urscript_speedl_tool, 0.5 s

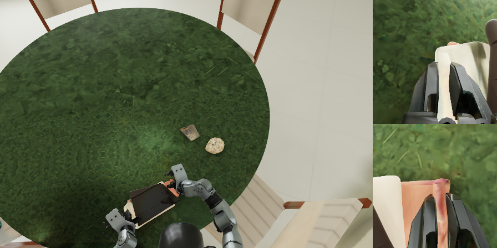R -50 1074 301, -44 82 37, 87 29 40, 9. L -239 1050 172, -24 66 71, 78 -31 55, 10. Camera 1096, 1 87 49, 100 -1 0

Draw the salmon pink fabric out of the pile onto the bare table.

speedl(in_tool([0.010, 0.008, -0.018, -0.02, 0.01, -0.01]), a=5) # right
rq_move(255) # right
speedl(in_tool([0.010, 0.004, -0.009, 0.01, -0.01, 0.00]), a=5) # left
rq_move(255) # left
